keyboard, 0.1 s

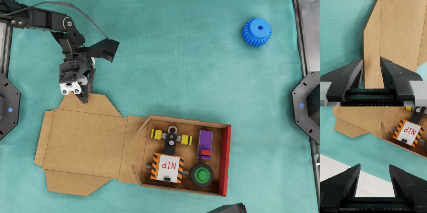R 35 545 -104, -45 80 39, 89 36 29, 43. L -182 756 195, 16 75 -64, -7 -64 -77, 23. Camera 786, 2 98 22, 100 -2 0

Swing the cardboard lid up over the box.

L> r3 x9
